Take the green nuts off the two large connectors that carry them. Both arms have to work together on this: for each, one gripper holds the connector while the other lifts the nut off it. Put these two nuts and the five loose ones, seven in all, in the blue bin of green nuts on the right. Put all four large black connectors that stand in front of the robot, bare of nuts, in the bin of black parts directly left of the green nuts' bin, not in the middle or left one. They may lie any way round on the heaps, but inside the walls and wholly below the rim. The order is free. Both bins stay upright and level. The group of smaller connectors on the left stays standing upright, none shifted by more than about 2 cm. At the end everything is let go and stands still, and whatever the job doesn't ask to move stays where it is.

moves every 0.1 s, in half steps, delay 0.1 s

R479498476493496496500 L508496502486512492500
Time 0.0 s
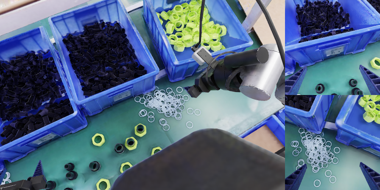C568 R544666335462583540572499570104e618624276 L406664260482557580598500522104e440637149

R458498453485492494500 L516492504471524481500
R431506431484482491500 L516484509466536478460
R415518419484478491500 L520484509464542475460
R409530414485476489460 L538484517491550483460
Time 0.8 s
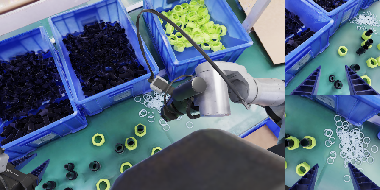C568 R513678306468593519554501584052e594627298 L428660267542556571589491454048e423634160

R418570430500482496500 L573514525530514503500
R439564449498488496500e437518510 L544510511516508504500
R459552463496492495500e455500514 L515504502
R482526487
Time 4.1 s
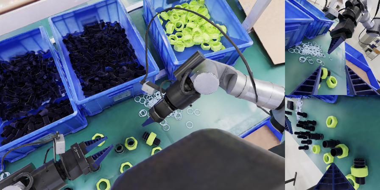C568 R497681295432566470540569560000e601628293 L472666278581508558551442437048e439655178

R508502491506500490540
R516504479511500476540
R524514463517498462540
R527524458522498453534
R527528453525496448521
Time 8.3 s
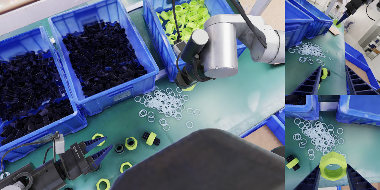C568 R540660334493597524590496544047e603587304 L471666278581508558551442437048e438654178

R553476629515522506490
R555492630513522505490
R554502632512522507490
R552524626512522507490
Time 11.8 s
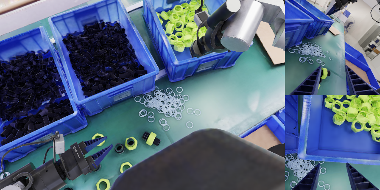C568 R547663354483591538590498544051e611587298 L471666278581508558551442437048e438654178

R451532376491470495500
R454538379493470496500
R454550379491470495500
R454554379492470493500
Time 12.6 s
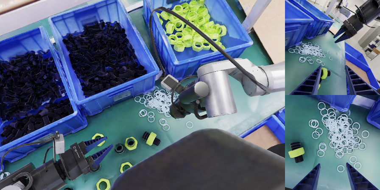C568 R526682307478596518564500576051e601607302 L471666278581508558551442437048e438654178

R455570394491480495500
R454570400502482501500
R467560412502486501500
R480548431502492501500
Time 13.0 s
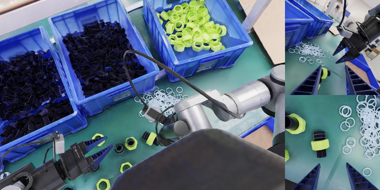C568 R516695287476596514554501584051e590624303 L471666278581508558551442437048e438654178

R492526466
R502510485
R504502500
R504502500
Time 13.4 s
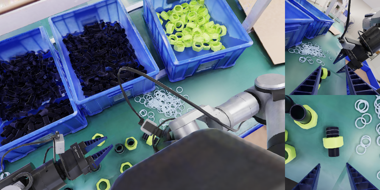C568 R515699283476596514553501585051e586631300 L471666278581508558551442437048e438654178

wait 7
R495526504
R489552507500498500500
R489560507
R489554507
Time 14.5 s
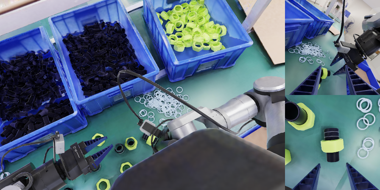C568 R514706284476596514553501585051e586632299 L471666278581508558551442437048e438654178

R490544506
R492536502
R495520501500498500460
R498506499500498500460
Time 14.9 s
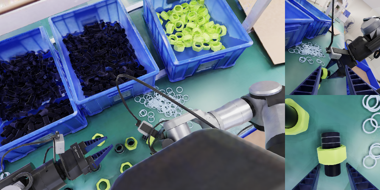C568 R512713285476596514552500585038e585635297 L471666278581508558551442437048e438654178

R498500499500500500463
R498500499499500502473
R497500498499500502473
R497500501500500500473
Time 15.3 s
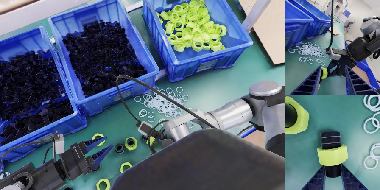C568 R512714285476596514552501585028e585634298 L471666278581508558551442437048e439655179

R501492498490498494490 L520504509499502490500
R504484498477498487490 L538506517498506480500
R504442505485478489490 L532504513497506485500
R505406507497458494490 L509500505
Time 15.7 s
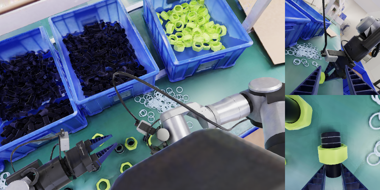C568 R514709284483598501546507589028e582630302 L476667280583502556544437436048e441656182

R492398509508440498490
R479406516516432500490 Le516508504
R470416520520430502490 Le518508505
R467424522521430503490
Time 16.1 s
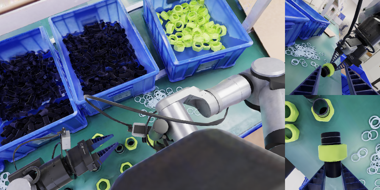C568 R511690286484599502499498600028e577619309 L476666280583501556544437436048e442657183

R465430526523432504490
R461430528522432506490
R453430533521432503490
R444430537523434499490e461430519
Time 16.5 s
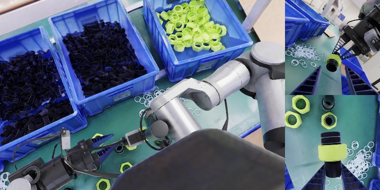C568 R503676291480598507450483585028e570608314 L476666280583501556544437436048e442657183

R444442537517450498490e460436514
R448456535511462497490
R468478521505482499490
R487492506 Le511504501
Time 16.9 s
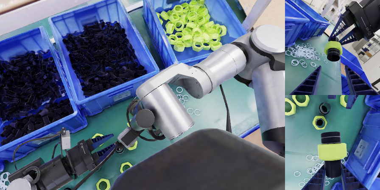C568 R494667297479597511428477565028e564600316 L476666280583501556544437436048e443657183

Le511504501
hold
hold
hold
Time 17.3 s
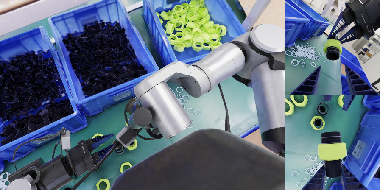C568 R494667297479597511428477565028e564599316 L476666280583501556544437436048e444658184

L520506509
L540512518
L545506526
L539498529
L531492527
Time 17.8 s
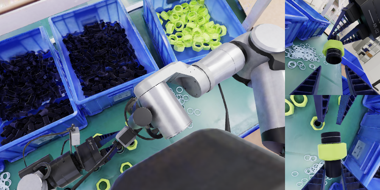C568 R494667297479597511428477565028e564599316 L484668285583502556544436437048e447659186

L525492521
L513494514503500499460
L506496506503500499460e487496499
L501498503500500500467e486494497
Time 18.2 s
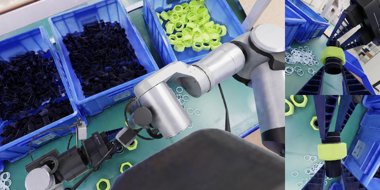C568 R494667297479597511428477565028e564599316 L487667288583500556544437436034e448660188

L500500500500500500467
L499498502500500500467
hold
R498500499498500499535
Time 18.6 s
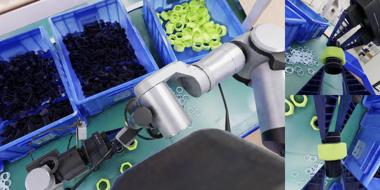C568 R494667297479597511428477566028e563599316 L487667288583501556544437436034e447659188

R499500497498500499535
R494500494497500498528
R492502491494502494509
R483506481486506485500e453486498
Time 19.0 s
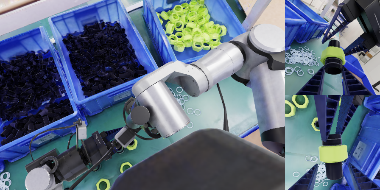C568 R493667296481598508428480567061e560599316 L487667288583501556544437436034e447659188

R475508472476508477500e430484494
R477504484484506484500
R487504495492504491500
R498504496497500494460
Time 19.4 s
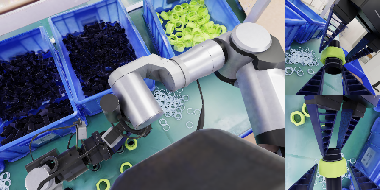C568 R489668292492600497429497571061e552597315 L487667288583501556544437436034e447659188

R500502500499500497460e496482500
R503500499500500500460e499482502
R502500501500500500460
R502500501500500500460
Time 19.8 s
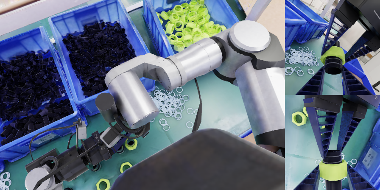C568 R489668291493600496429497571047e552595315 L487667288583501556544437436034e447659188

R500500500500500500460
R520494518
R539490536
R548486546
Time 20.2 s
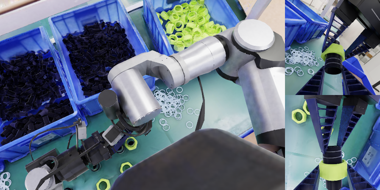C568 R493667295493600497429497570047e556594316 L487667288583501556544437436034e447659188

R549486547
R559482561499512502490
R568480575500522504490
R574478593501538510490 L482494524496496507490
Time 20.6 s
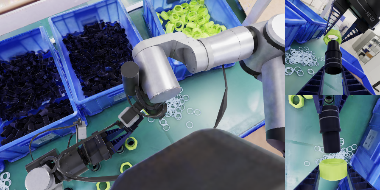C568 R505663309491600497435496576047e573591315 L487667288583501556544437436033e445659189

R577478604501548514490 L462486547492492514490e455484523
R575484614500558516490 L444474578487484527490e434474539
R572488620502564517490 L438472596479478536490
R570494620502568517490 L440466606477474544490
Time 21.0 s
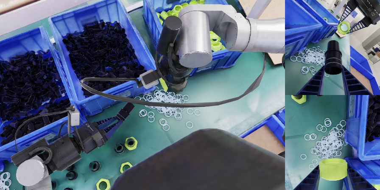C568 R520660332480598504471490595047e592586310 L476664303574522564561438451033e435653197

R567498621501572519490 L441474607474472550490
R563506623502574520490 L445484609473472551490
R560514624502574520490e522518490 L445496609471472550490
R559528623501572519490e507532499 L448520608471470550490
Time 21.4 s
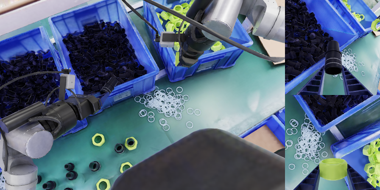C568 R533660358472594519524488596047e600586306 L462662325543559568589458480033e426641218

R554538623502572520490 L450538607470470549490
R546556616503570518490 L465568590470474545490
R541570613502568517490 L468588581472474541490
R532594597500560516490 L479600553477480533490
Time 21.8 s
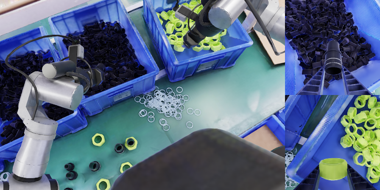C568 R542671382473590535570493571047e596595308 L453675345506581559599488506033e434629242

R525608586501556514490 L485592535484484523490
R513614558499544511490 L490570517491492511523
R506608542500536509490 L497548510495498504523
R504580525500520504517 L495524504499500502519
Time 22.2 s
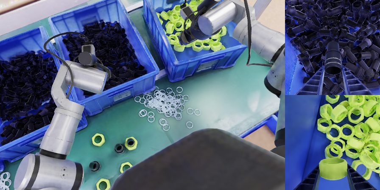C568 R544693396478587544590501544047e585607311 L451689351494585553599499514052e445625251

R505554512500506500517 L503508499
R502522508502502501514 Le490492501
R499504502 Le490490501
L495498501
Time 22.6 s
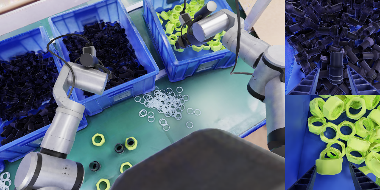C568 R545700397479587544591501542062e580613311 L451690350494585553599499513054e446624251

hold
hold
L501504498
hold
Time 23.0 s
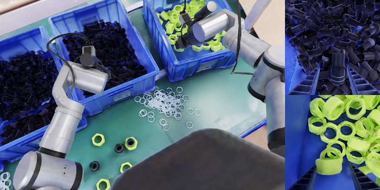C568 R544699397479587544591501542062e580613311 L452690351494585553599499513054e445624251

hold
hold
hold
R502468492498498499500 L499470490
R506436485498494499500 L500440479503504499500
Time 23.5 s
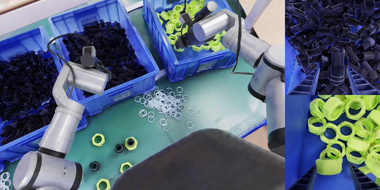C568 R545697396479587544591501542062e583610311 L451688350493585552599499514054e442625249

R501402473501484498500 L498426455511512497500
R493384457501476498500 L494426430514518496500
R482386435499470497500 L487436403518524497493
R470396419499466497500 L486440391524530495493
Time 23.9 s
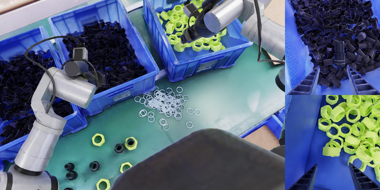C568 R546676388475588540584500554062e595598308 L449672337502579561600497502052e426627234

R457418402499462497500 L479456375525532496500
R451434392498460496500 L479460375528534495500
R444462380497458494488e530476480 L478470370526536494500
R441478381499458495488e521488484 L474474368526534494500
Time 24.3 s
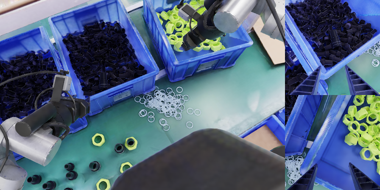C568 R536662367467589531566498575058e603589304 L444664311522566572597495475048e410627202

R439500378498456496492 L473482370525530493500
R439510378498454496500 L471490373522526494500
R438520379499454495500 L471498382518520497500e521444362
R437528381499454495500 L472502387515516497500e544480382
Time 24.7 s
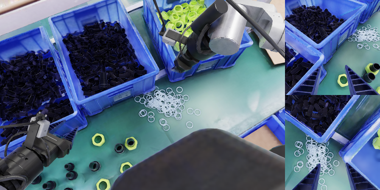C568 R524664342463591518539497592050e604589303 L439660285540552576589498454048e408618169

R435534384496454495500 L480506406511512497500
R436538385496454495500 L481512420506508497500
R436544390499458495500e451562525 L489510459
R434548389499460495500e440572524 L493504489e527536490
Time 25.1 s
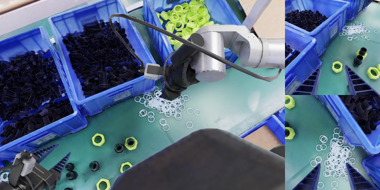C568 R510672319462593505508498600050e597597307 L437662270547547575585499448048e416619155

R436552390498462496500 Le522540498
R440554392498464496500 L499496502
R440558395498468496500
R441560397499472497500
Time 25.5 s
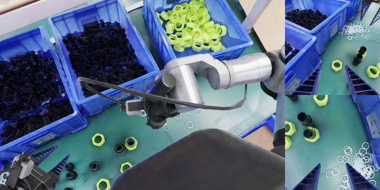C568 R497683297465593494482500598050e583611311 L436661270546546575585499448048e419623154

R453550420499480497500 Le515528502
R466540439499486497500 Le520532502
R483520474499494497500e473530491 L498496503
R496506491e494514494
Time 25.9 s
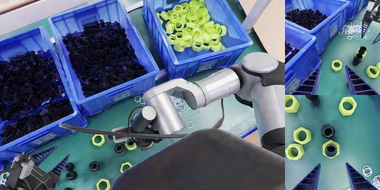C568 R490691284467594490472501596050e571620310 L436662270546546575585499448048e420625154

hold
hold
hold
hold
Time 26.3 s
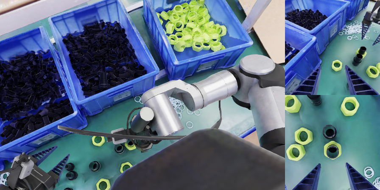C568 R490691284467594490472501596050e571621310 L436662270547547575585499448048e421626154

hold
hold
hold
R492522498
R484544496
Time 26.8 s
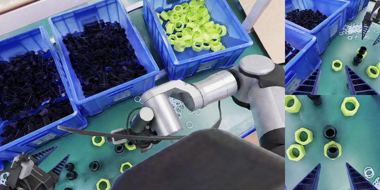C568 R489693284467594490472500596050e570622309 L436662270547547575585499448048e421626154

R485552494500498500500
R487546495
R489538496
R491532495
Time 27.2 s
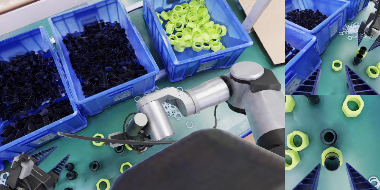C568 R486702283467594490471500596050e567626307 L436662270547547575585499448048e421626154

R495518497499500502460
R499506497499500502460
R500502500500500500464
R500502500500500500472
